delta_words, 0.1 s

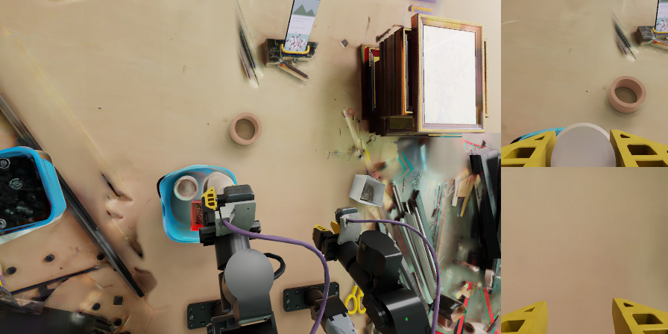R 344 568 -162, -3 91 40, 100 -1 10, 38. L 52 436 -47, -7 59 80, 100 1 8, 31. Camera 723, 23 97 0, 97 -23 0

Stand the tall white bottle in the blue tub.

R right 0 tipaway 0 close 1 L left 1 down 5 tipaway 1 close 31
